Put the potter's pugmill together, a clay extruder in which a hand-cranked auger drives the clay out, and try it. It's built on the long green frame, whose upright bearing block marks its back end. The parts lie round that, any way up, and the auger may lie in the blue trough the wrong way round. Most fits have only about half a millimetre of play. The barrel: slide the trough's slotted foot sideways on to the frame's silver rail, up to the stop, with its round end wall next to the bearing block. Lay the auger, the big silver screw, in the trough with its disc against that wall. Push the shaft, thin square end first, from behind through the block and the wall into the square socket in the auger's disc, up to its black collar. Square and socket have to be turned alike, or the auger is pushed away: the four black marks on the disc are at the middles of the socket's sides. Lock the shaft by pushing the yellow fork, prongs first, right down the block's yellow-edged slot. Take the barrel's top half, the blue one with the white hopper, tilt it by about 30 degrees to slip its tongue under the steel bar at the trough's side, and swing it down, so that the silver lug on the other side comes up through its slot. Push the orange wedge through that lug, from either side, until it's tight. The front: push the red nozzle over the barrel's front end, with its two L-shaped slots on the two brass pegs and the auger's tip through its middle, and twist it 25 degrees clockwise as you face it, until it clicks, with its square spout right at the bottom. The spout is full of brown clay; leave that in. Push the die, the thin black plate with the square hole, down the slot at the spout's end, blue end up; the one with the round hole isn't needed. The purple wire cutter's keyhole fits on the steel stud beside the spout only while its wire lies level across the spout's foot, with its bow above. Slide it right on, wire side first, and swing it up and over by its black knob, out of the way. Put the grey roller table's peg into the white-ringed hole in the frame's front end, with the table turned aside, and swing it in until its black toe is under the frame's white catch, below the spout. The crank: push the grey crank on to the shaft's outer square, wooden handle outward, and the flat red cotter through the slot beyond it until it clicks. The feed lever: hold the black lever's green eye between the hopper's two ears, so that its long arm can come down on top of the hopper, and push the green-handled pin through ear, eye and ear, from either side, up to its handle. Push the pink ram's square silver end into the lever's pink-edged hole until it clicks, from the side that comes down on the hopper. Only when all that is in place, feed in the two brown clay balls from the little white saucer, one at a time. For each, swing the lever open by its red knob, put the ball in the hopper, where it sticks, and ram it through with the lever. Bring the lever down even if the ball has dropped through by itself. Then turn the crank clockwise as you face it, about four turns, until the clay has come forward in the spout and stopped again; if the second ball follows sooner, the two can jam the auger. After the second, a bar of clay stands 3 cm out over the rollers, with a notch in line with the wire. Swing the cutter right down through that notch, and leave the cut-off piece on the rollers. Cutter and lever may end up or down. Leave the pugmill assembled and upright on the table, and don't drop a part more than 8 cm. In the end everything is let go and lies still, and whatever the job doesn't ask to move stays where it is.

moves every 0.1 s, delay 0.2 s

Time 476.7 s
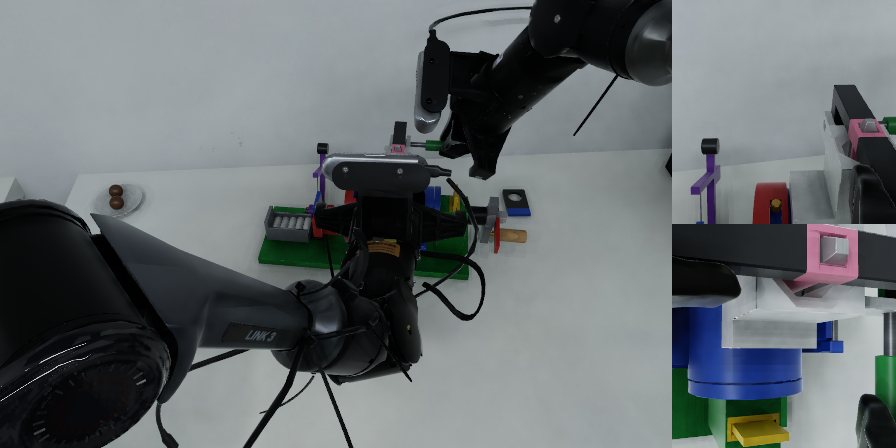C546 R525603382467586540514463592011 L510599367513513598599500487014

R495499501
R492500502
R489500502
R489500502501500500490
R490500502
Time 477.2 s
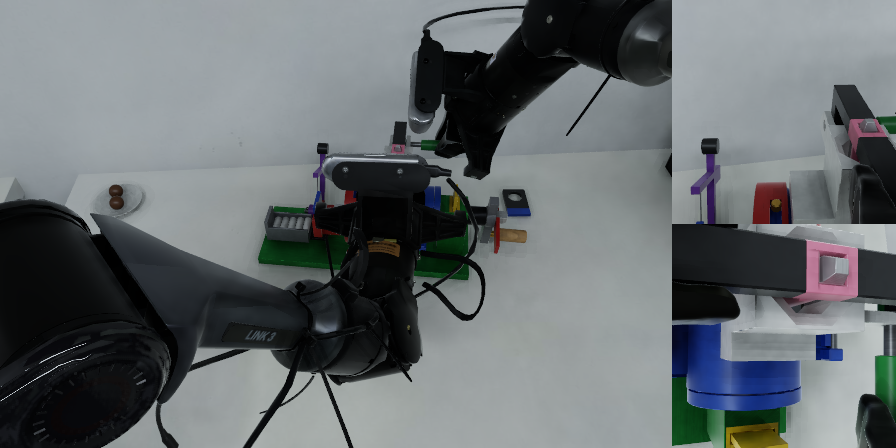C546 R524603383467586540513462592011 L510599367513513598599500487014

R491500502
R492501502
R492501502
R489501502
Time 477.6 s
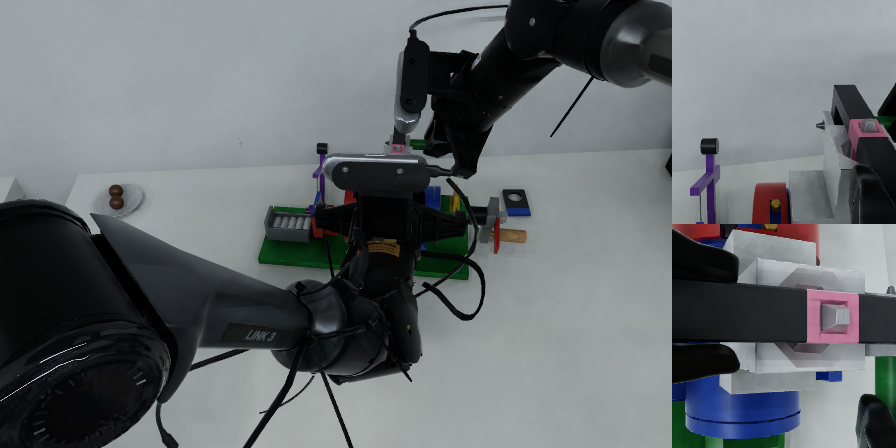C546 R521603383468586540513462592011 L510599367513513598599500487014

R488501503
R488501503
R489501502
R489502502
